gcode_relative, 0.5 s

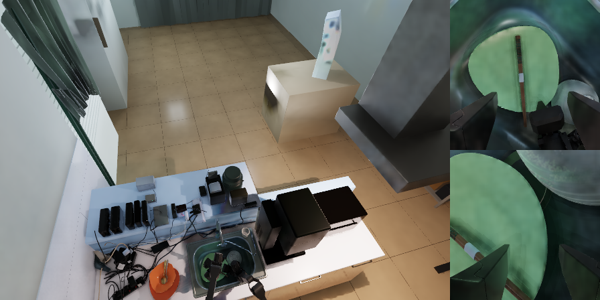R 481 -41 -134, 51 38 -77, -34 -73 -59, 38. L 472 77 117, 40 7 -91, 62 -75 22, 55. Camera -65 126 2064, 64 -16 -75, -25 -97 0

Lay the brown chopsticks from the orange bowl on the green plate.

T1 G91 G1 X-4.1 Y-21.1 Z96.9 A-0.6 B0.4 C-3.1 S38.1
T2 G91 G1 X0.0 Y0.0 Z0.0 A0.0 B0.0 C0.0 S55.8
